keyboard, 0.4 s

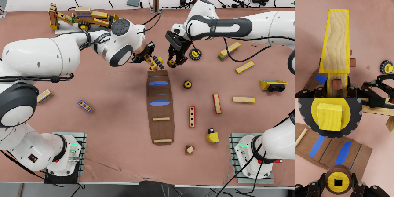R 116 913 514, -37 84 -39, -45 20 87, 52. L -22 847 517, 25 94 22, 78 -34 53, 32. Camera 1057, -2 95 31, 100 3 0

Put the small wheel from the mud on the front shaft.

R> a22 r33 s13 k8 e1 j7 x40 L> d13 r21 s50 q4 l2 x32
